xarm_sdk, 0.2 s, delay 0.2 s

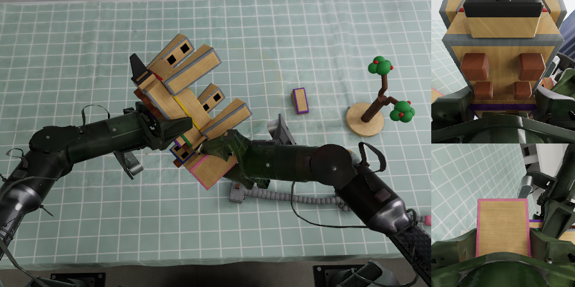R 225 -19 242, 27 79 -55, 34 45 82, 63. L 303 50 257, 40 -87 -28, -69 -49 54, 63. Camera 3 -12 856, 38 -1 -93, -3 -100 0
right.set_servo_cartesian([225.3, -19.0, 242.1, 123.5, -8.5, 155.5])
right.set_gripper_position(537)
left.set_servo_cartesian([303.3, 49.5, 256.7, 117.3, -52.6, 2.3])
left.set_gripper_position(539)

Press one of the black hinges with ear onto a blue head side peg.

right.set_servo_cartesian([238.4, -16.8, 247.8, 122.3, -7.1, 154.7])
right.set_gripper_position(185)
left.set_servo_cartesian([303.7, 49.6, 257.2, 117.1, -52.5, 2.5])
left.set_gripper_position(190)
